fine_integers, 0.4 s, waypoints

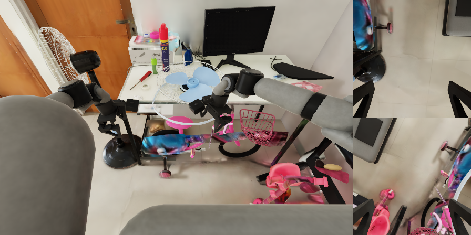R 523 -52 145, -12 20 -97, 89 46 -1, 89. L 505 289 146, 1 -21 -98, -100 -2 -1, 89. Base. Camera 64 58 644, 70 2 -72, 1 -100 -3
52313,-5167,14500,-15230,-25008,-1658,8936,50517,28947,14588,21368,-20898,2321,8905,0,0,0

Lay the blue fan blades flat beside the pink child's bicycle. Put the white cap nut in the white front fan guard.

52329,-5143,14514,-15337,-24915,-1760,8936,50612,28976,14606,21445,-20804,2469,8905,2001,102,-21
